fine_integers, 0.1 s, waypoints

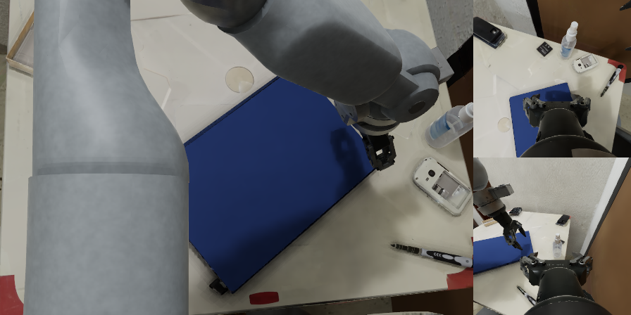R 301 -329 158, 78 25 -58, 29 -96 -2, 102. L 380 -142 69, 11 -26 -96, -93 -38 0, 94. Camera 99 195 858, 30 -16 -94, -7 -99 15
30068,-32928,15845,-26334,-3763,-13588,10180,38013,-14222,6925,24559,-16557,3593,9390

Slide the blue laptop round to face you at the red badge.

30068,-32928,15845,-26334,-3763,-13588,10180,38357,-15993,6922,24442,-16464,3741,9230
